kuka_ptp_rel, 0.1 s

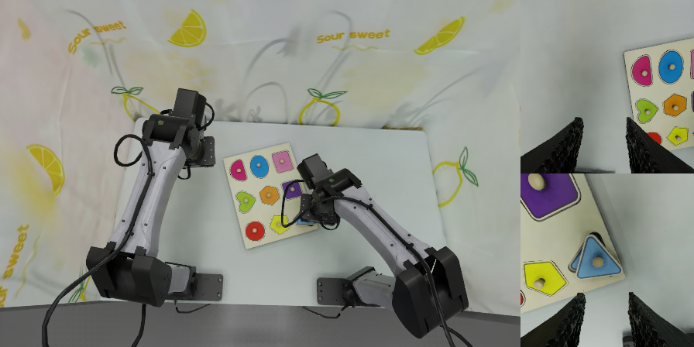R joints 29 82 53 -62 -2 35, 193 -116 74, -2 2 -100, -11 -99 -1, 41. L joints -7 87 83 -73 -1 -14, 305 194 192, 22 -1 -97, 10 -99 3, 42. Camera -5 42 910, 36 -1 -93, 3 -100 2

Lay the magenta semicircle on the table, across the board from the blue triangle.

R: PTP_REL {A1 0.13, A2 0.33, A3 0.08, A4 0.31, A5 0.11, A6 0.19}
R: GRIP(41.2)
L: GRIP(41.3)
